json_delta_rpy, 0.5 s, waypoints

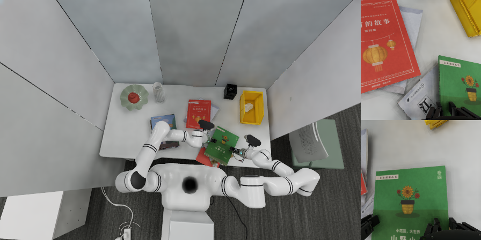R 220 -298 50, 23 20 -95, -40 -87 -28, 21. L 289 -155 57, 18 -38 -90, -35 -88 30, 13. Camera 16 49 1310, 30 1 -95, 6 -100 0

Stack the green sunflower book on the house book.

{"right": {"position": {"x": 13.3, "y": 26.6, "z": 24.2}, "rotation": {"roll": 1.8, "pitch": -1.9, "yaw": 1.4}, "grip": 0.31}, "left": {"position": {"x": -8.6, "y": -3.0, "z": 23.0}, "rotation": {"roll": -2.1, "pitch": 0.8, "yaw": 0.3}, "grip": 0.20}}
